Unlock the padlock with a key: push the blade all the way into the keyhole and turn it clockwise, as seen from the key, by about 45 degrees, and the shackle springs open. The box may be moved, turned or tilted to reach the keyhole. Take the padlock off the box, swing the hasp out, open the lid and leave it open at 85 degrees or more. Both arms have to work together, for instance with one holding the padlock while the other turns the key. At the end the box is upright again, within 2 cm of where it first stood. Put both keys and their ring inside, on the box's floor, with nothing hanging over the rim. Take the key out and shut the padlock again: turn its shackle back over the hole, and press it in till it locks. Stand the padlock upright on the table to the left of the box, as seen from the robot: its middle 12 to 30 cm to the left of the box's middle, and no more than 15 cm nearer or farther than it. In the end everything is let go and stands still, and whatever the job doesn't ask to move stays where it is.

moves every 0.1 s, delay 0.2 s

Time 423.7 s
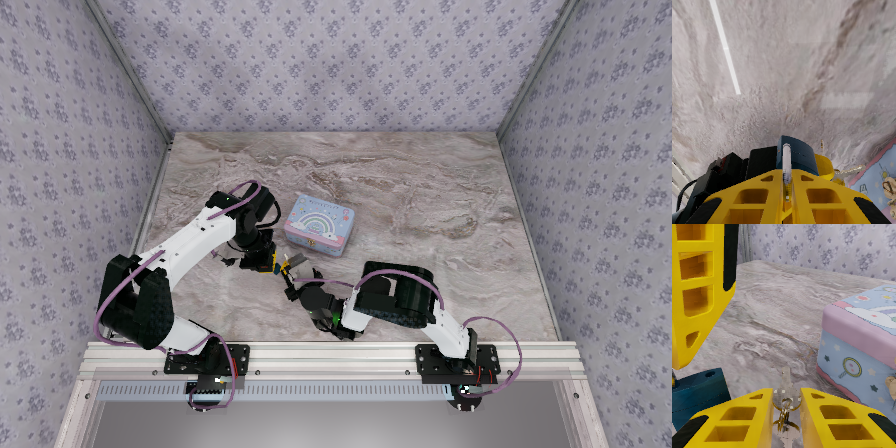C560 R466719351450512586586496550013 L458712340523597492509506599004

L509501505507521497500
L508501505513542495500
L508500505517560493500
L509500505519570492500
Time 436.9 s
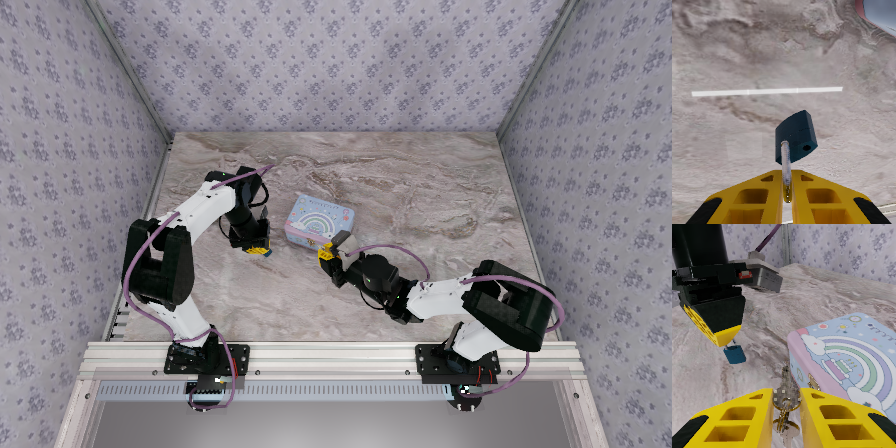C560 R492699352427520566568506573013 L448719355522596484597479506004

R555523523493501487490 L470517476488495516497
R542522516494503489490 L470515476488495516497
R536522512495502490490 L470513475487495516497
R534520512496503491490 L470512475487496516497
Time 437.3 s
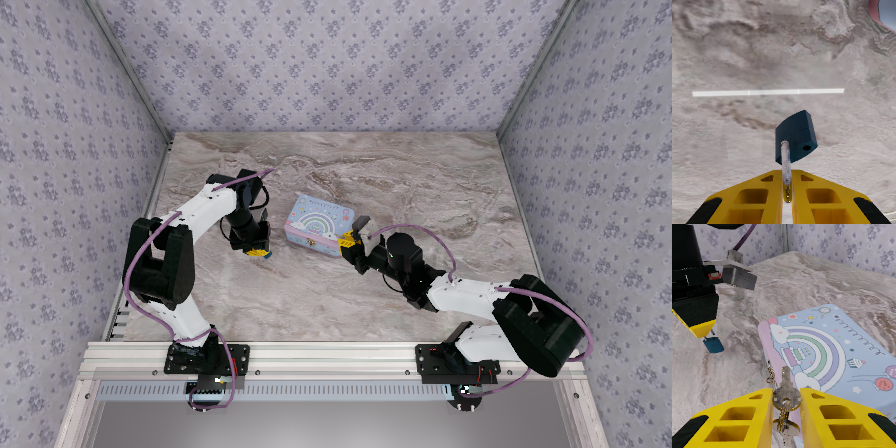C560 R503699358425527560564507577013 L448721355522596485598479507004

R537516517497506492490 L470512474487496516497
R536512517498507493490 L470511474487496516497
R531510515499507494490 L472509476488496514497
R529509516500508494490 L477504479490497512497
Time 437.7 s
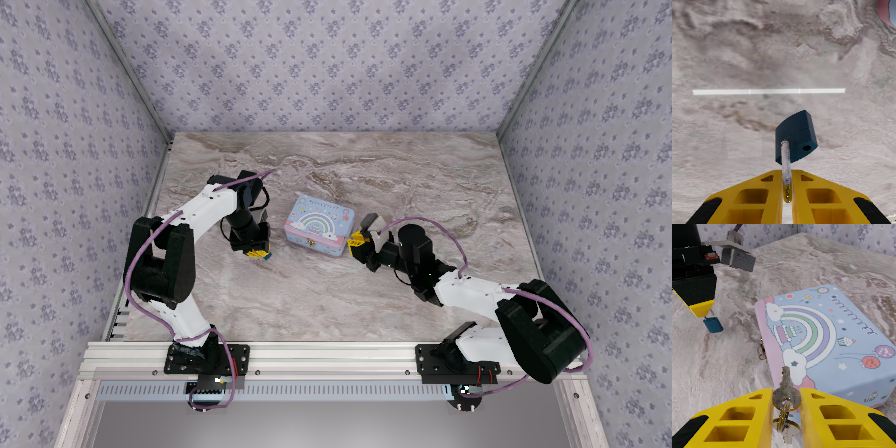C560 R507702358421531553558509581013 L446723354520596483598482509004

R528508517500509494490 L483500482492499510497
R528507518500509494490 L488498485493500507497
R528506519500510494490 L493498488494501504497
R526504519501510494490 L496498491496501502497
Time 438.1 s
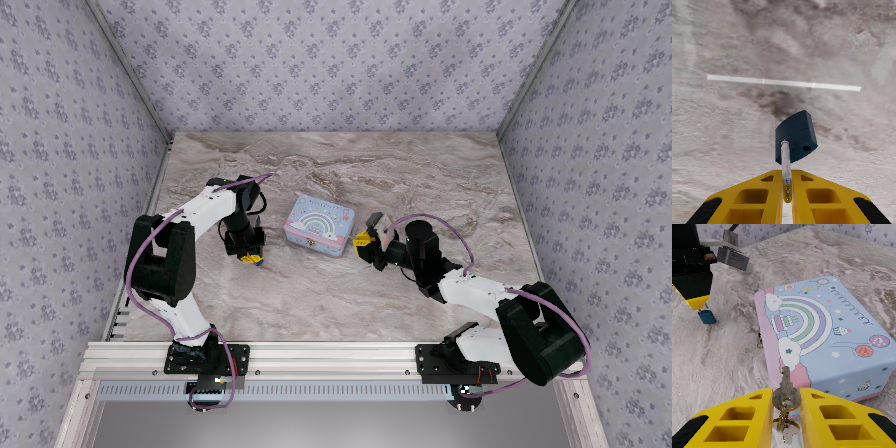C560 R510703358420533550555510583013 L442724351512597478599491513004

R523503518502511495490 L499499495
R521502518502511495490
R520502518502512495490
R520502519502513495490
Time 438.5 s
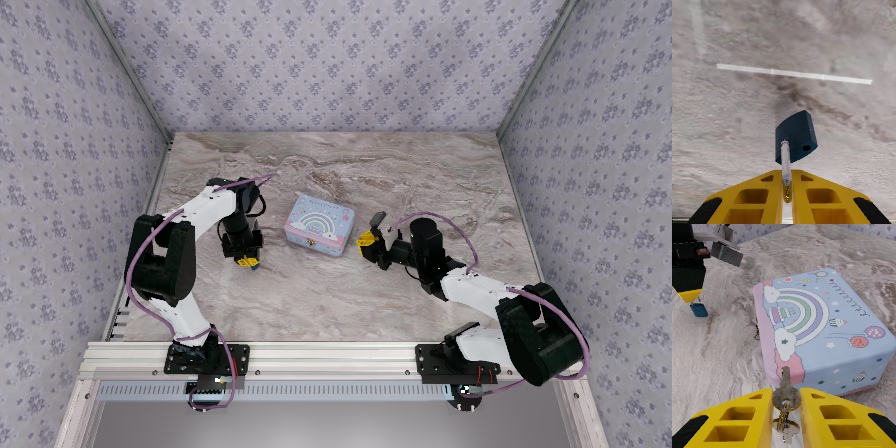C560 R511704358419534547553511584013 L440723349509596474599494513004

R521502519502513495490
R521502519502513495490
R518501518502512495490
R513501515502510496490
